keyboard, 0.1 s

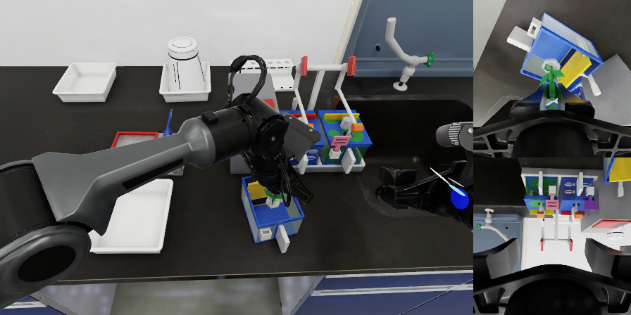R 280 327 258, -5 55 83, -100 1 -7, 84. L 89 447 319, 26 93 24, -69 1 72, 15. Camera 604, 2 75 66, 100 -3 0

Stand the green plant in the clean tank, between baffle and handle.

R> x1 L> a1 w1 x15
